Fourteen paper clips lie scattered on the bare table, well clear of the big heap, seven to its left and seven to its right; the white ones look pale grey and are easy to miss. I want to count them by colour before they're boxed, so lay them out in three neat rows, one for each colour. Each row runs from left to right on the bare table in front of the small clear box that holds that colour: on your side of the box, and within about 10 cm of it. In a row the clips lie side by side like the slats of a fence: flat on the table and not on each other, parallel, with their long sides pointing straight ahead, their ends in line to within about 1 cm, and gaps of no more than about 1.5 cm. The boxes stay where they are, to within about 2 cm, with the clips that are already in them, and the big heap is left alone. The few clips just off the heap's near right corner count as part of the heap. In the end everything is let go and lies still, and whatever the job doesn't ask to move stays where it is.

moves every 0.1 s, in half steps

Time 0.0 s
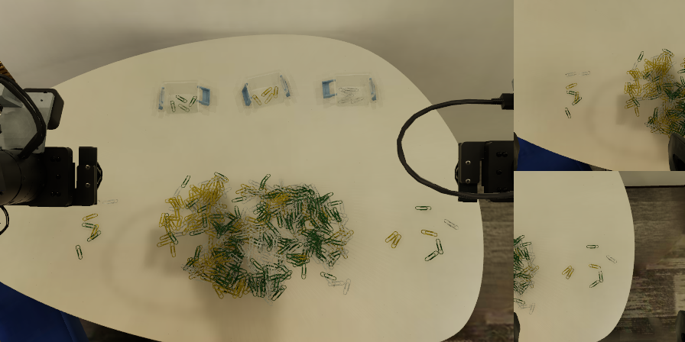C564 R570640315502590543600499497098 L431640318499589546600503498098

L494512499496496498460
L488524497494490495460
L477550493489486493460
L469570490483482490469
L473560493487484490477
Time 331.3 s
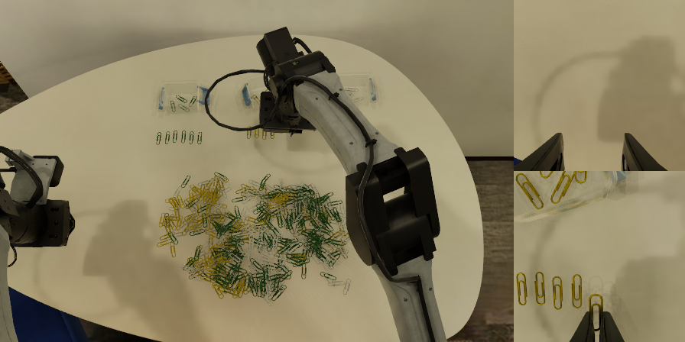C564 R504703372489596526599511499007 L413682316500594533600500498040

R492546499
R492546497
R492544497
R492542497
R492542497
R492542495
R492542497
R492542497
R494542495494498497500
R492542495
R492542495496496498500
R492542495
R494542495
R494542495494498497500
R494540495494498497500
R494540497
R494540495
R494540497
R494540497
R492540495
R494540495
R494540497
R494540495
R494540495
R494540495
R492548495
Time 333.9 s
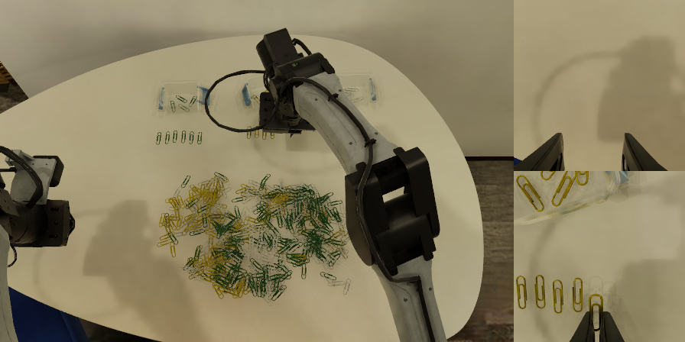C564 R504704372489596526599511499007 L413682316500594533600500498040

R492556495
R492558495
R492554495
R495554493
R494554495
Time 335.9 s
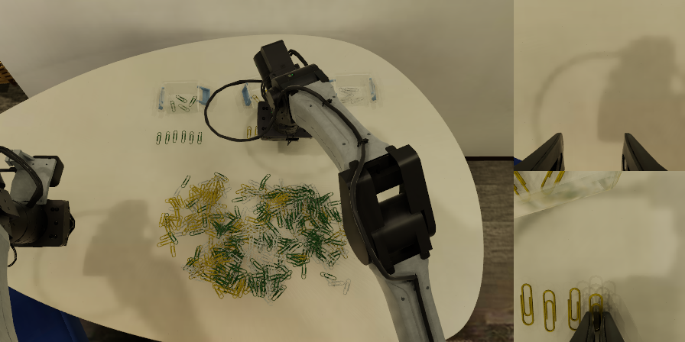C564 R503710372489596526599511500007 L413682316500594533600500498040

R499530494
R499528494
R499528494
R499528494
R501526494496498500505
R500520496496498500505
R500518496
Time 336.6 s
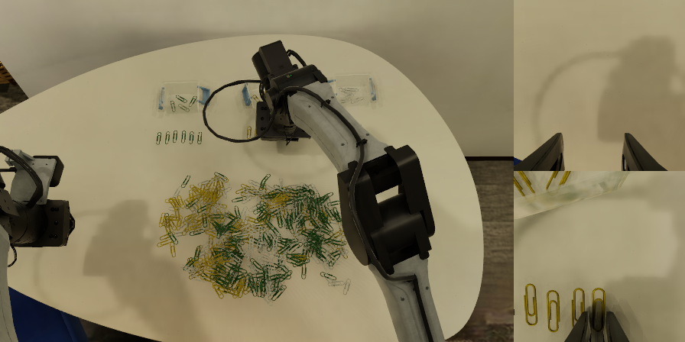C564 R502710372489596526599511500011 L413682316500594533600500498040

R504516496
R504494500500500502500
R502472504504502502500
R501454506508500505500
R501438508511500505500
R508432501511500505500
R515426494511502505500
R535418478512502503500
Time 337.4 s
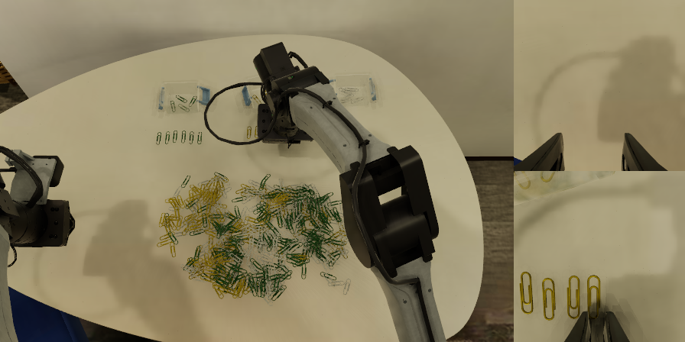C564 R503709370490596526599510500011 L413682316500594533600500498040

R550410469514502504500
R543416477514500504500
R551418479516502502528
R557426478516502502528
R569434459512500499516
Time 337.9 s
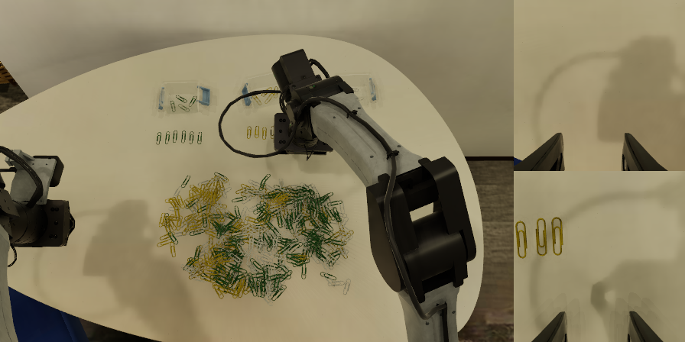C564 R512703360491596525600509500039 L413682316500594533600500498040

R551436477512500501500
R548432481516500502500
R551436476514500502500
R565442455510500499500
R551442474512500499500
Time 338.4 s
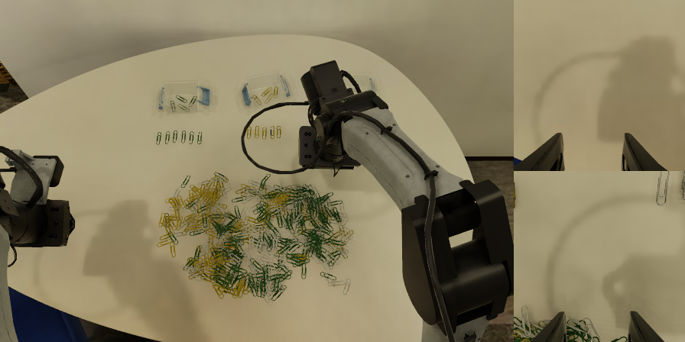C564 R522698351493596526600508499040 L413682316500594533600500498040

R551442474514500500500
R552446468512498499500
R566450449510500499500
R552450470510500499500
R550450467512500499500
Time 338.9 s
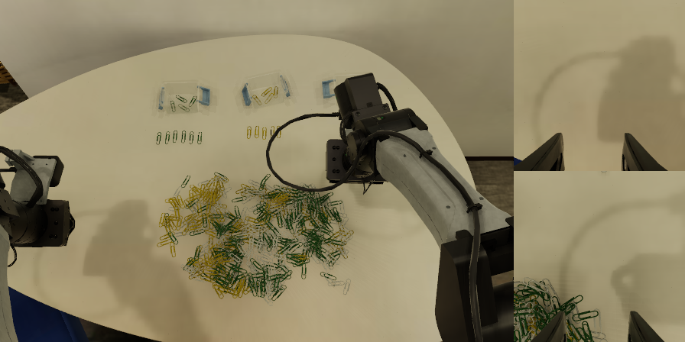C564 R532693343495596528600506498040 L413682316500594533600500498040

R552454464510498499500
R567458445506498497500
R552456464508500499500
R549458459508498499500
R552464451506496499500
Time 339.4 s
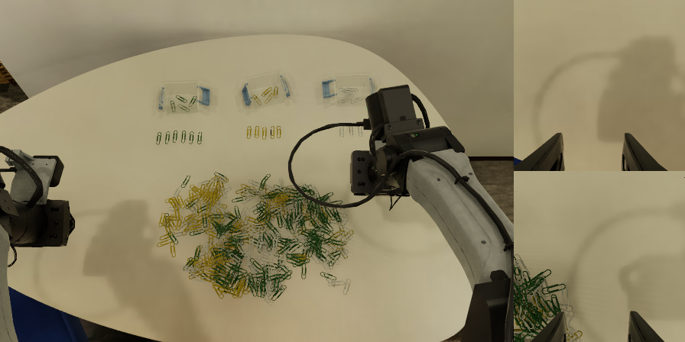C564 R542690335497595530600504497040 L413682316500594533600500498040

R563466437504498498500
R549464455
R545464455504496498500
R546470449
R553472436502496498500
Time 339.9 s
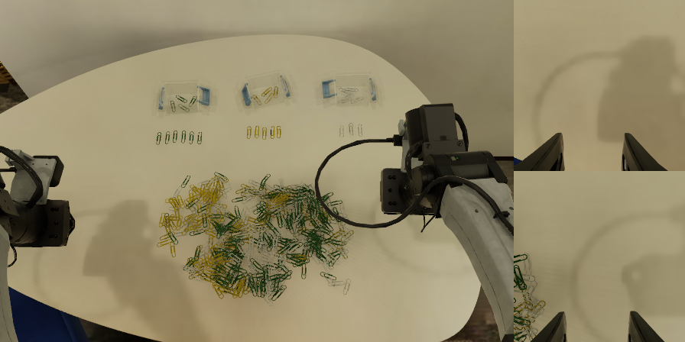C564 R553687326500595530600501496040 L413682316500594533600500498040

R544472447
R533472455504496500500
R526478463
R527480461
R522480464502496502500
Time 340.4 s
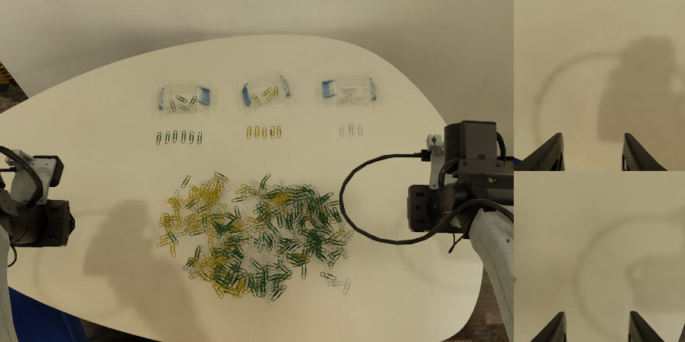C564 R561685319502595531600499495040 L413682316500594533600500498040

R515480470502494500500
R511482473502494502500
R509484475
R511484477
R509482477504498502500
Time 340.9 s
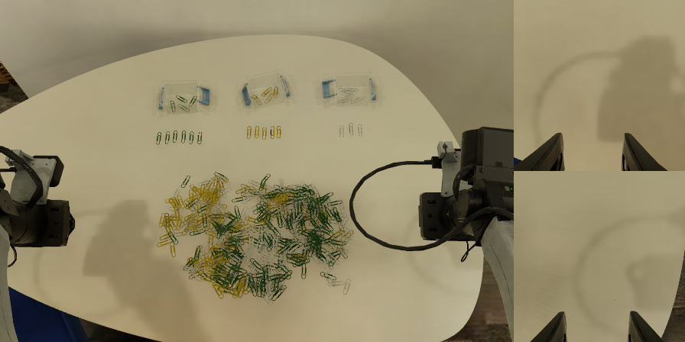C564 R565684315502595530600499496040 L413682316500594533600500498040

R509482477
R504482480506498503500
R502484486504498502500
R497486490
R497486492
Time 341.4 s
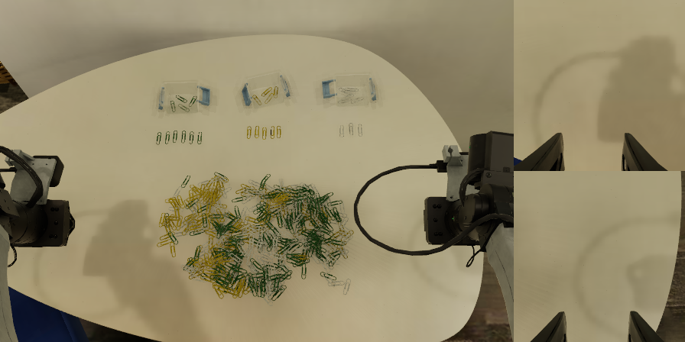C564 R566683314503595530600498497040 L413682316500594533600500498040

R497486492504498504500
R497486492504498504500
R497486492506498505500
R497486492506498505500
R497486494506500503500
R497484494506500503500
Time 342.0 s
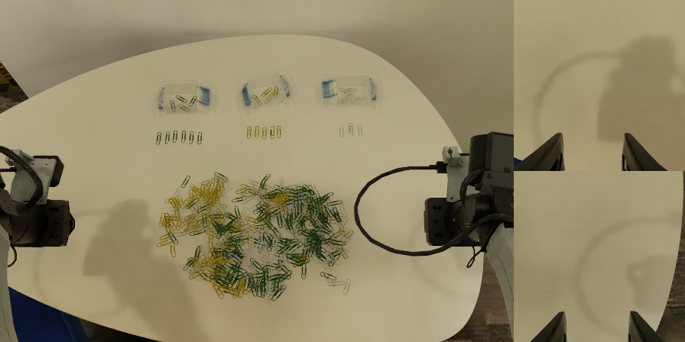C564 R566684314502595530600498497040 L413682316500594533600500498040

R497484494506500503500
R497484494506500503500
R497484494506500503500
R497484494506500503500
R499484494506500503500
R499484494506500503500
R497486494
R497490494
R497492494
R496492496
R496492496
R496492496
R496492496
R496492496
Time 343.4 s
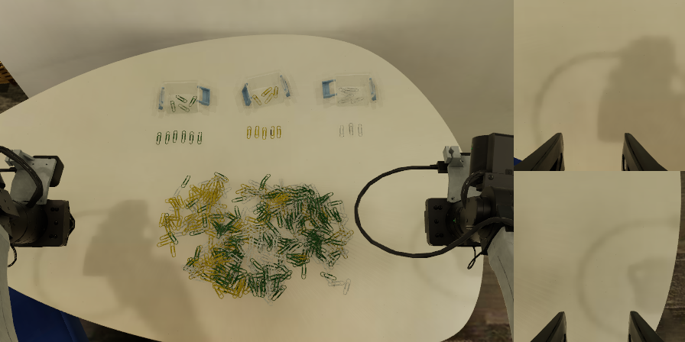C564 R566683313502595531600498497040 L413682316500594533600500498040

R498492496
R498494496
hold
hold
hold
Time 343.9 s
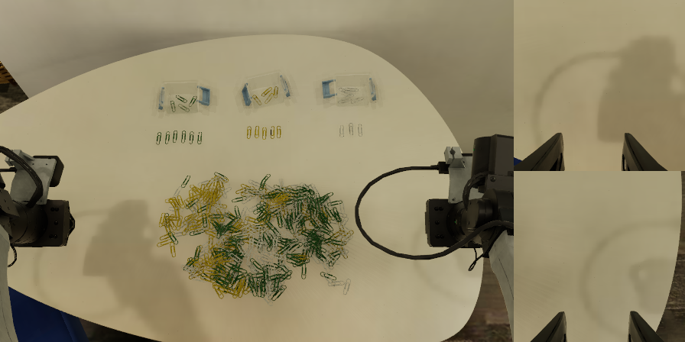C564 R565682313501595532600499497040 L413682316500594533600500498040

hold
hold
hold
hold
hold
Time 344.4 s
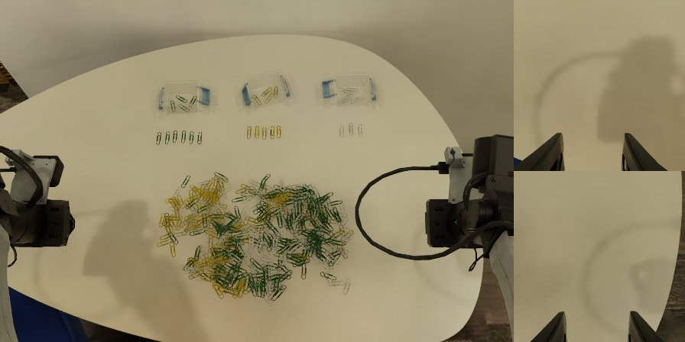C564 R565682313501595532600500497040 L413682316500594533600500498040

hold
hold
hold
hold
hold
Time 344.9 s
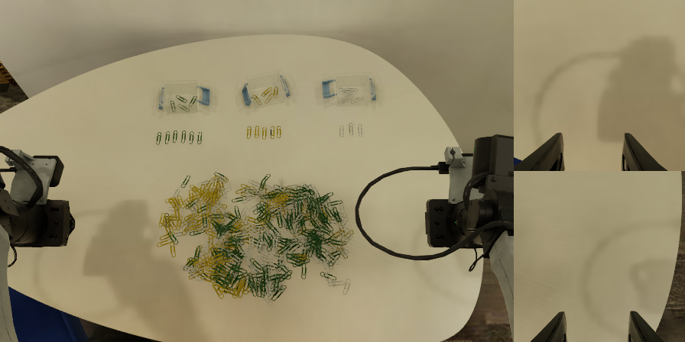C564 R565682313501595532600500497040 L413682316500594533600500498040

done
